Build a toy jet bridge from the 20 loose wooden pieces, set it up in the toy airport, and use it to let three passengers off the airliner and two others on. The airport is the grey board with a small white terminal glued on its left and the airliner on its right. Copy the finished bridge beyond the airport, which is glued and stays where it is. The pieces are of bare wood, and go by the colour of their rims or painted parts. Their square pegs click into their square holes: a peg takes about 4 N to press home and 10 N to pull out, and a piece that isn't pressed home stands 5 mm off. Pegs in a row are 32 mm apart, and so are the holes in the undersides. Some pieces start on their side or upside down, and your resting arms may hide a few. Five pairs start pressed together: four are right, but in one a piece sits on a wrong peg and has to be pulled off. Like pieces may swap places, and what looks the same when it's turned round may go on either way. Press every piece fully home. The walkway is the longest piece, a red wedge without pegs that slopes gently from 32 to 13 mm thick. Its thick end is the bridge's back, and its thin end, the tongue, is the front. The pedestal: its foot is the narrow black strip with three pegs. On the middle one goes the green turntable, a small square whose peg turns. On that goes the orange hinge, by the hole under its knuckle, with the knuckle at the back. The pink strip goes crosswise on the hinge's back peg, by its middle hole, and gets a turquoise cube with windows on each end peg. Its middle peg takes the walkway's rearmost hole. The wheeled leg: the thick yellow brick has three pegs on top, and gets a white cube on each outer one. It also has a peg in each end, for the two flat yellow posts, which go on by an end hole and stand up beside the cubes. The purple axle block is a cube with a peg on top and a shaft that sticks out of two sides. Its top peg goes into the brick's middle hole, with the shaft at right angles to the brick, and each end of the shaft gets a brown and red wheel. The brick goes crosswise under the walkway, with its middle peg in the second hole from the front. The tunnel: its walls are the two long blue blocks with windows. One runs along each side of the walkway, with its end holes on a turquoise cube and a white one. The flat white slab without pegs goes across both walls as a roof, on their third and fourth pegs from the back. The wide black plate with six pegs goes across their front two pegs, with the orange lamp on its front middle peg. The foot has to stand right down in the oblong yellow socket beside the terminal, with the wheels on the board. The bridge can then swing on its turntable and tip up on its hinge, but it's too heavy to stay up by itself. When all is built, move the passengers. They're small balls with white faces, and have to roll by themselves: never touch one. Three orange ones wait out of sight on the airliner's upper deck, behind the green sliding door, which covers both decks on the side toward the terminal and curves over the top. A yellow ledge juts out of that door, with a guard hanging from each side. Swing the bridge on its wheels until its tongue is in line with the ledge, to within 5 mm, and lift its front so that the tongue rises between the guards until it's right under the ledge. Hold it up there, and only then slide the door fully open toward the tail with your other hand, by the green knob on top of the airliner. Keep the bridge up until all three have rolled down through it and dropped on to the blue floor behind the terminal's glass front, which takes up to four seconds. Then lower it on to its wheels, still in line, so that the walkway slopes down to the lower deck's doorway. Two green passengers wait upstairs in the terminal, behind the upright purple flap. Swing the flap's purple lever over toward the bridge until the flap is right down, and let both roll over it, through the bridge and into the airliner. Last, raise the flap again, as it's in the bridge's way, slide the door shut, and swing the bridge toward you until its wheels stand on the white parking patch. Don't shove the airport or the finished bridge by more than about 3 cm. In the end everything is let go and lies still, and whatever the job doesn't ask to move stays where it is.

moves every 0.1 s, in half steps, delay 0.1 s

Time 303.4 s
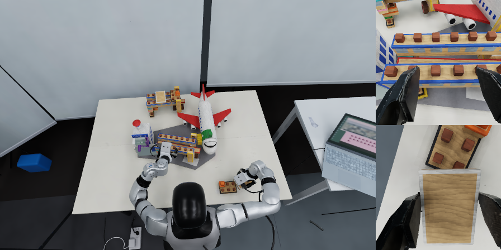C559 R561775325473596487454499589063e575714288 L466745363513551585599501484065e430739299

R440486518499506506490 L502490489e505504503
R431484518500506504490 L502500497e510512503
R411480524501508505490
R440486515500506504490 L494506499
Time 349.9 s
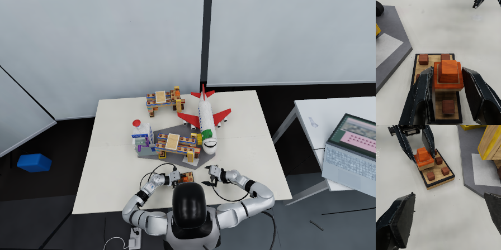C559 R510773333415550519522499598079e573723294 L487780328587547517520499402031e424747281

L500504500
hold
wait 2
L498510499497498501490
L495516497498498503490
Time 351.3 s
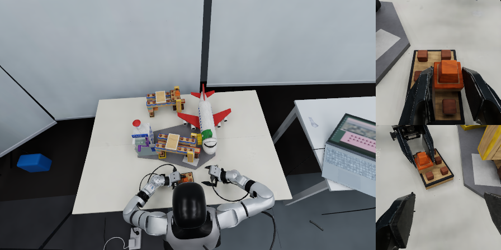C559 R510773333415550519522499598079e573723294 L487783328587546517519499402031e424747281

L492524493493498508490
L491524492493498508490
L491524492491496507490
L490524494491496507490
L491524492491496507490
L497508498496498502490
L502494501501500498490
L502496501501500498514
hold
L500498500500500500496
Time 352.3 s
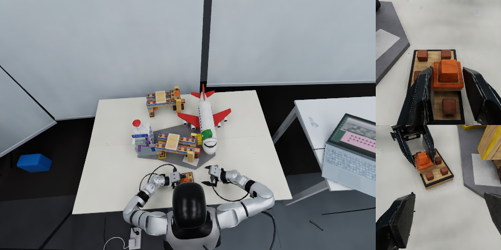C559 R510773333415550519522499598079e573723294 L487783328587546517519500402037e424747281

L499498502500500500489
L499498502500500500494
hold
hold
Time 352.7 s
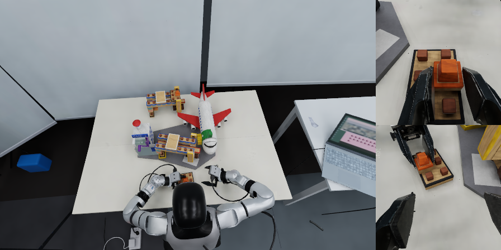C559 R510773333415550519522499598079e573723294 L487783328587546517519500402032e424747281

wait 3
L502492501
L502486501
L499474502
L494466503
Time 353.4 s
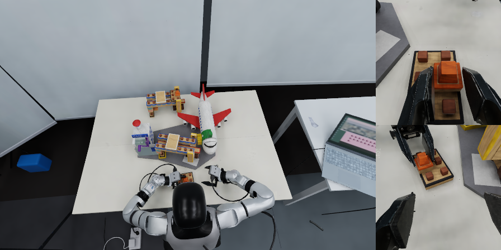C559 R510773333415550519522499598079e573723294 L487782328587547516519499402032e424747281

L486472508501498503540
L482482508498500503540
L482490508498500503535
L483494509499500502515
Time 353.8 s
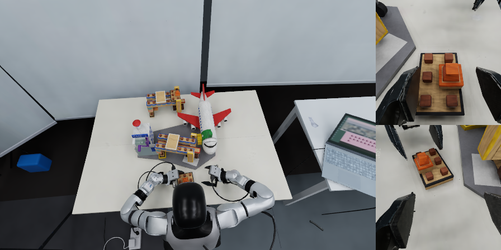C559 R510773333415550519522499598079e573723294 L484778329586548516519500402069e422744282

L481496509499498502505
L481496509501498503500
L482494510501500503500
L485494510
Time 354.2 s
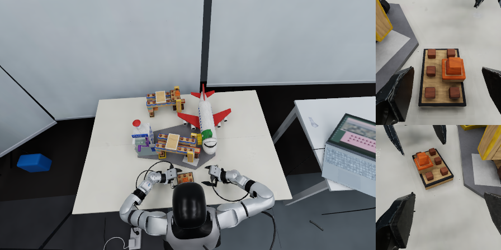C559 R510773333415550519522499598079e573723294 L482777330585550516519499402078e422743282

L490496508
L492498505
L495498504
L498498503
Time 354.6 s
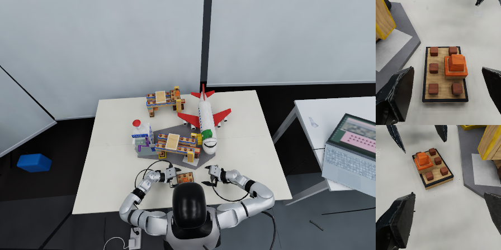C559 R510773333415550519522499598079e573723294 L481777330585550515519499402078e422742282

L498498503
L498498503
L498498503
hold
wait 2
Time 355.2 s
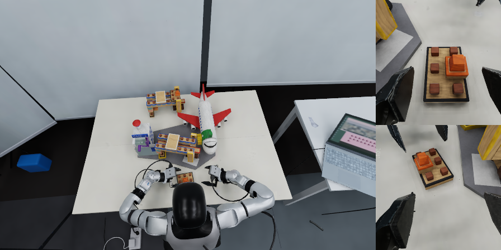C559 R510773333415550519522499598079e573723294 L480777331585550516519499402078e422743283

hold
L511518502
L521538503
L527552505
L527556502
L521544501
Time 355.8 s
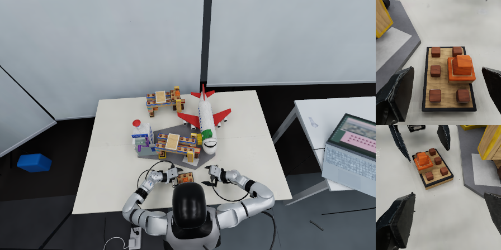C559 R510773333415550519522499598079e573723294 L484782332586549516519499402078e424746284

L515534498
L509520496
L506512497
L505506496
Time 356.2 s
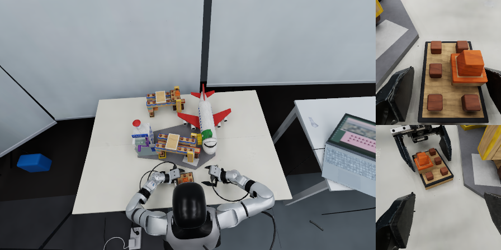C559 R510773333415550519522499598079e573723294 L485786332585550517520499402078e427748285

L506504494
L507504492499502502472
L507504492499502502472
L506502494499502502483
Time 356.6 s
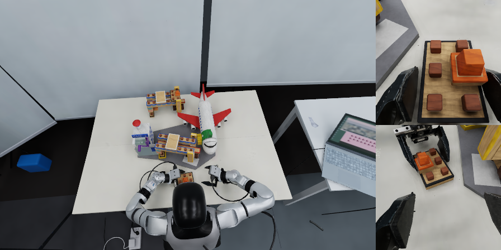C559 R510773333415550519522499598079e573723294 L486787332585550517520500402065e427748285

L502502497497502501488
L502502497497500501488
L501502498499500502488
hold
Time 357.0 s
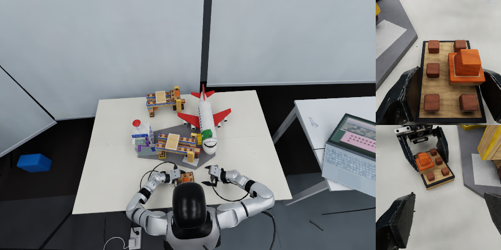C559 R510773333415550519522499598079e573723294 L486786332585550516519500402063e427748285

hold
L500472500
L501442498500498500490
L502400501501486494490
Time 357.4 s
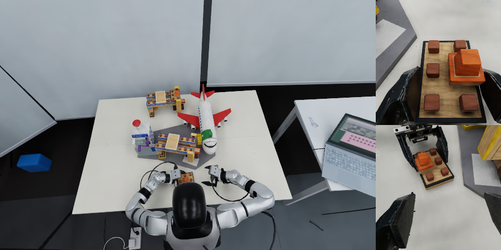C559 R510773333415550519522499598079e573723294 L486785331584552516519499402063e426747285

L507370509505474487490
L507358509507466483490
L509358505507462483490e478470482
L507362509507460483490e487478495
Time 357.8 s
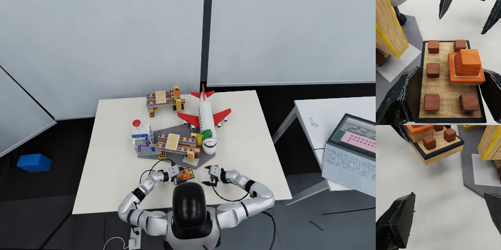C559 R510773333415550519522499598079e573723294 L486766332583548530534499406063e420740283

L505364512508458486490
L501382526504456489490
L501396533502456489490
L504422549499456490490
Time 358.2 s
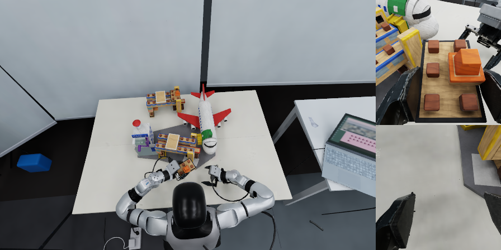C559 R510773333415550519522499598079e573723294 L487744336575541552556501417063e420736286

L504440560496456491490
L502468578492456490490
L501488584489456491490
L499498569490466494490
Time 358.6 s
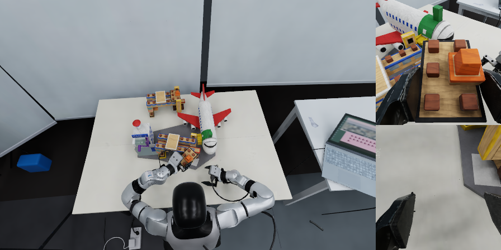C559 R510773333415550519522499598079e573723294 L490734346563538568574498432063e425733297

L499500572493466496490
L499502581493464496490
L501500573496468495490
L492500572496464500490
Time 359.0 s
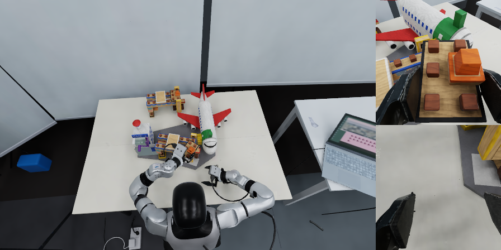C559 R510773333415550519522499598079e573723294 L492735357551541575584494446063e433733304

L494498566496466500490e551504532
L497494561496468500490e554502530
L489496549495464504490
L483488544495456509490
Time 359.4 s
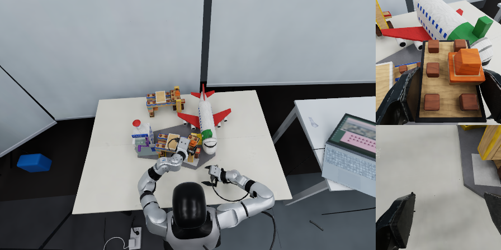C559 R510773333415550519522499598079e573723294 L493737366537545581592493461063e441734309

L491490527496470507490
L493502517494476506490
L489508510497480505490
L495508509497480505490e532510505
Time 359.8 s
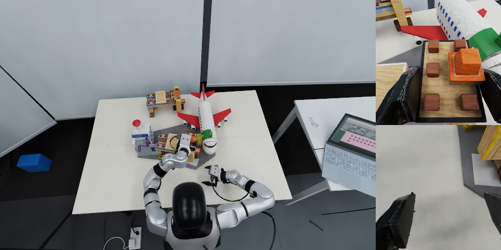C559 R510773333415550519522499598079e573723294 L492737370520549585597498478063e447732312

L498500508499486502490e526510504
L495502509500492500490
L486502508503494499490
L492508505
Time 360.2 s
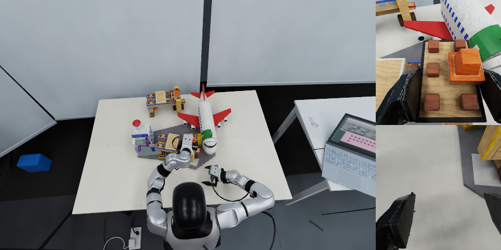C559 R510773333415550519522499598079e573723294 L493740371515551585599499483063e451734313

L497500505
L499492506
L497490505
L498490503
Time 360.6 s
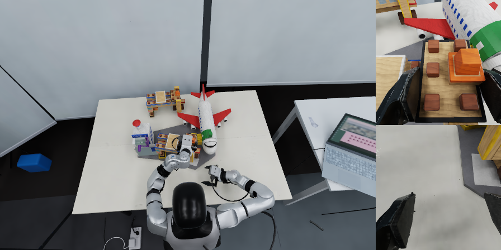C559 R510773333415550519522499598079e573723294 L492741371515551585599499483063e451735312

L497490505
L498490503
L498492503
L498492503
L499494502
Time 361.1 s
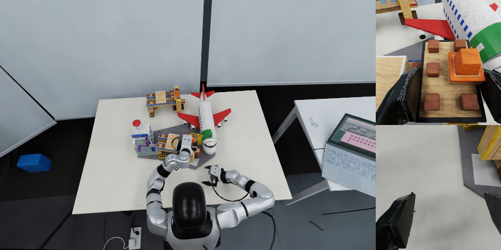C559 R510773333415550519522499598079e573723294 L492741371514551585599499484063e450735312

L500496500
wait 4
L498500499
L496502495501498503490
L498506496
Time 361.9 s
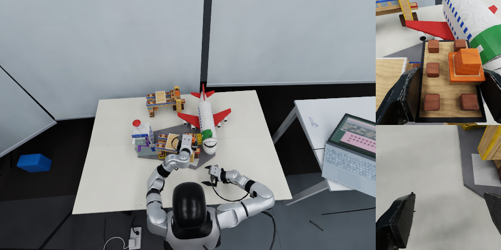C559 R510773333415550519522499598079e573723294 L492740371514550586599499484063e450735312

L500510496
L501512498
L501512498
L501512498
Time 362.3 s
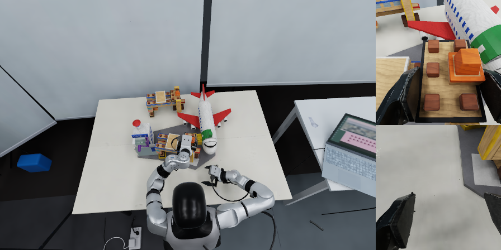C559 R510773333415550519522499598079e573723294 L491740371513549586599500485063e450736312

L502512497
L504514498
L503514499
L503518499
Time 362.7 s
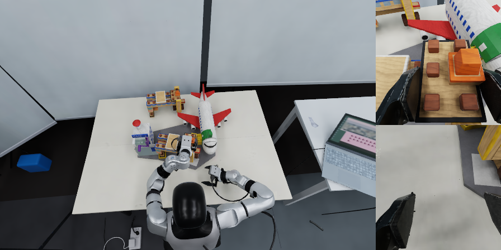C559 R510773333415550519522499598079e573723294 L491741371513549586599500486063e450736312

L504522498
L504522498
L504524498
L501526498
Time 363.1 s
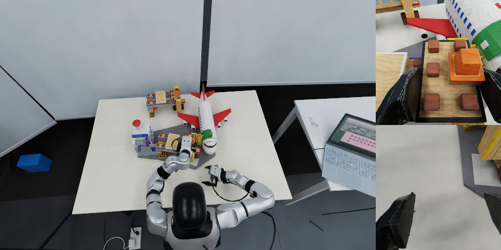C559 R510773333415550519522499598079e573723294 L491744371513549586599500486063e450738311

L503522499
L504514498
L501508498
L502506497
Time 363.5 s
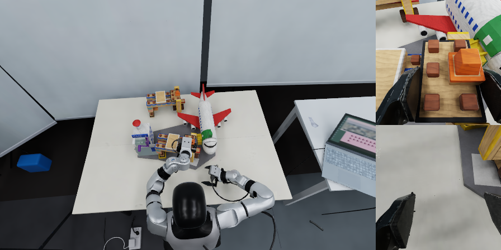C559 R510773333415550519522499598079e573723294 L491746371513550586599500485063e450739310

L502506497
L501508498
L503506499
L503504499
hold
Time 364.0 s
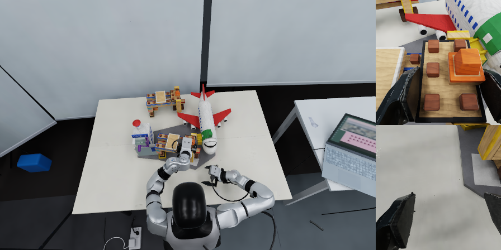C559 R510773333415550519522499598079e573723294 L491747371513550586599500485063e450739310

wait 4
L498500499498502499490
L498502499
L498504499
L498504499
hold
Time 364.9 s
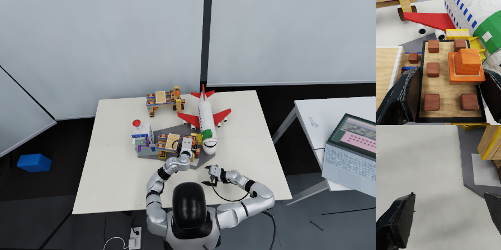C559 R510773333415550519522499598079e573723294 L492747371514550585599500484063e449739310

L500504500
L500506500
L499504502
hold
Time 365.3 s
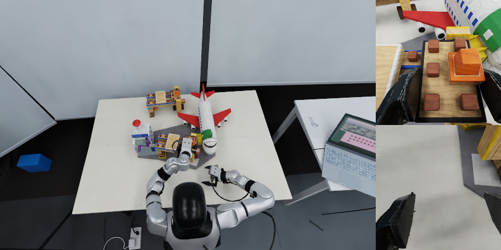C559 R510773333415550519522499598079e573723294 L492748371514551585599500484063e449740310

hold
hold
L498516496496500502490
L498534492490502506490
L498532492490502506490
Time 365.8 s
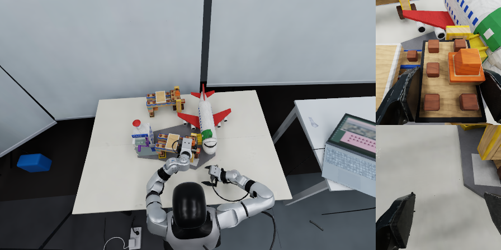C559 R510773333415550519522499598079e573723294 L492749371514551585599499484063e449740310

L497544489486502508490
L496552486483504509490
L496558484481504509490
L494556483481504509490
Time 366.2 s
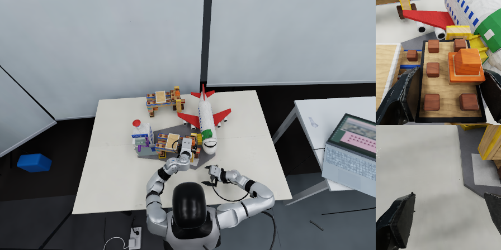C559 R510773333415550519522499598079e573723294 L492749371514551585599499485063e449740310

L492562482481504509490
L493566480479504511490
L492572479477504512490
L493576477476504514490
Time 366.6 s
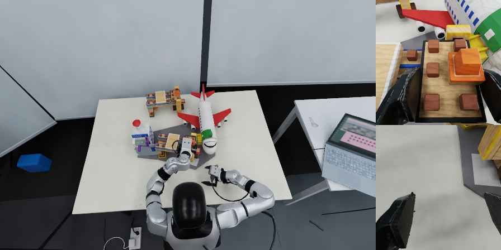C559 R510773333415550519522499598079e573723294 L492749371514551585599498485063e449740310

L492580474476504514490
L492578474476506514490
L493572477477504512490
L491572476477504512490
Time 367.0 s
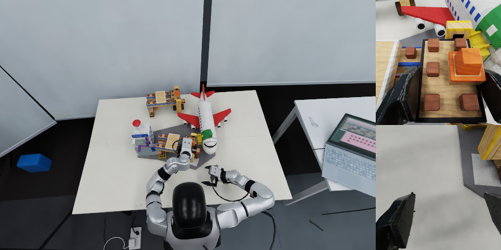C559 R510773333415550519522499598079e573723294 L492750371514552584599499484063e449740310

L491570476477504512490
L492570474478504513490
L492572474478504513490
L492570474478506510490
L494570475478506510490
L492570474477504512490
L492578474477504512490
L493584473478504510490
L493588473478506510490
